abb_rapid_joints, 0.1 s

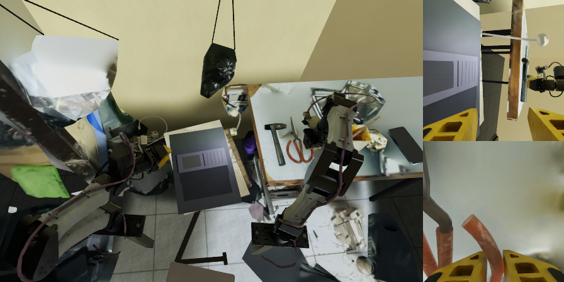R joints -20 105 92 -79 0 -32, 314 -424 135, -2 1 -100, 22 -98 -1, 12. L joints -22 50 14 15 28 -75, 239 130 144, 59 -74 -31, 12 -29 95, 41. Camera -159 -50 947, 50 2 -86, 6 -100 1
T_ROB_R: MoveAbsJ [-20.0,105.0,92.2,-78.6,-0.1,-32.5], vmax, fine, tool0;
T_ROB_R: g_MoveTo 12.3;
T_ROB_L: MoveAbsJ [-22.2,49.8,13.9,15.4,27.7,-74.9], vmax, fine, tool0;
T_ROB_L: g_MoveTo 41.3;

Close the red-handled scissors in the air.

T_ROB_R: MoveAbsJ [-20.4,106.2,92.2,-77.0,0.5,-32.3], vmax, fine, tool0;
T_ROB_R: g_MoveTo 0.0;
T_ROB_L: MoveAbsJ [-22.7,48.7,14.1,16.5,31.7,-76.4], vmax, fine, tool0;
T_ROB_L: g_MoveTo 42.5;
